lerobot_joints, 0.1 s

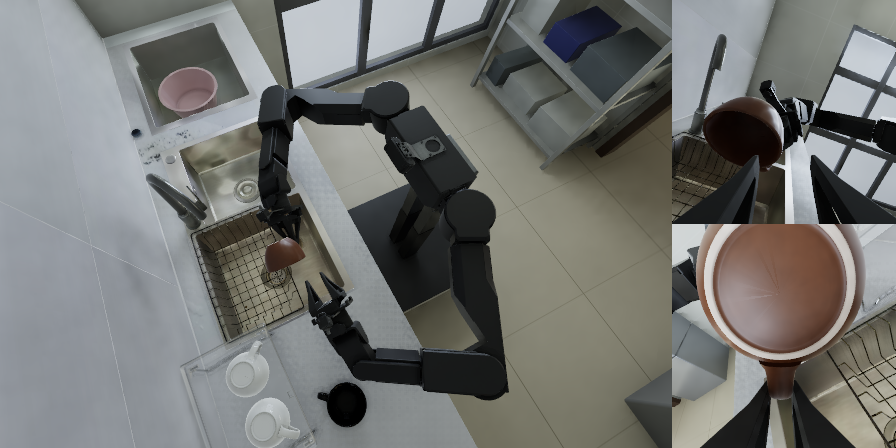R joints -75 37 76 -104 -111 4 34, 533 28 346, 6 94 -33, 82 -24 -51, 16. L joints 81 -62 -92 91 110 -58 -4, 527 172 414, 10 -98 20, -93 -2 36, 40. Torso joints 120. Base. Camera 563 361 1221, -17 -35 -92, -90 44 0
{"right_j1.pos": -74.9, "right_j2.pos": 37.0, "right_j3.pos": 75.8, "right_j4.pos": -104.1, "right_j5.pos": -111.4, "right_j6.pos": 3.7, "right_j7.pos": 33.8, "right_grip.pos": 16, "left_j1.pos": 81.2, "left_j2.pos": -61.9, "left_j3.pos": -91.8, "left_j4.pos": 91.1, "left_j5.pos": 110.3, "left_j6.pos": -58.2, "left_j7.pos": -4.0, "left_grip.pos": 40, "t1.pos": 120.0, "forward.pos": 0.0, "left.pos": 0.0, "turn_left.pos": 0.0}

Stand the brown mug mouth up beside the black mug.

{"right_j1.pos": -74.8, "right_j2.pos": 36.4, "right_j3.pos": 75.3, "right_j4.pos": -103.9, "right_j5.pos": -111.4, "right_j6.pos": 4.9, "right_j7.pos": 33.2, "right_grip.pos": 0, "left_j1.pos": 80.3, "left_j2.pos": -61.1, "left_j3.pos": -91.1, "left_j4.pos": 91.5, "left_j5.pos": 109.8, "left_j6.pos": -57.8, "left_j7.pos": -1.8, "left_grip.pos": 40, "t1.pos": 120.0, "forward.pos": 0.0, "left.pos": 0.0, "turn_left.pos": 0.0}
